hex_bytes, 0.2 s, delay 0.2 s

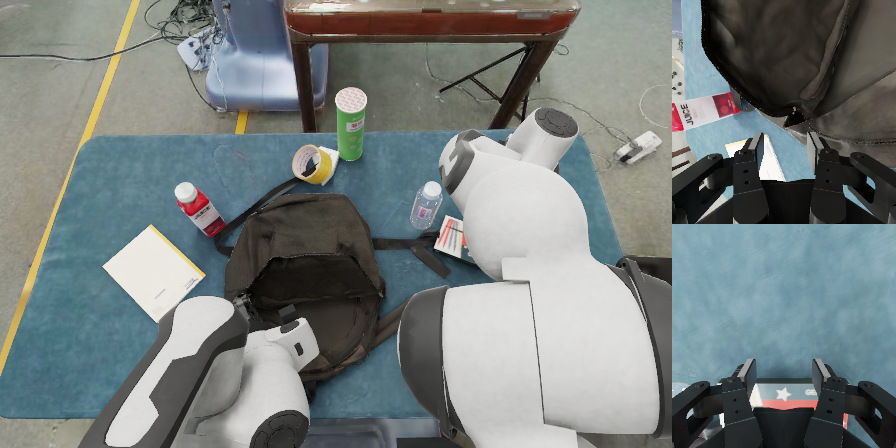R 337 808 379, 0 100 0, 91 0 -41, 50. L -181 724 122, -34 77 55, 30 64 -71, 40. Camera 861, -2 92 39, 100 2 0

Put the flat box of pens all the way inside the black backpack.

8027FF83C80080080069380080080080080080088C
